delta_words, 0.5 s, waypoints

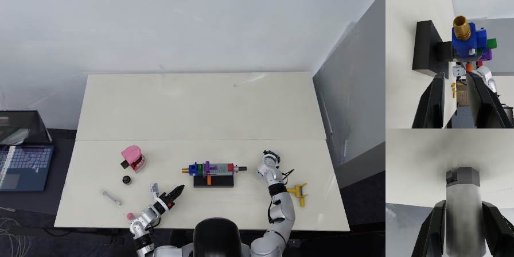R 344 1102 427, 44 71 56, -78 0 62, 33. L -57 1056 269, 71 12 69, 17 -99 0, 21. Camera 1138, -1 89 45, 100 1 0

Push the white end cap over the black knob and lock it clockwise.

R left 2 up 22 away 1 tipaway 0 close 33 L right 0 close 1
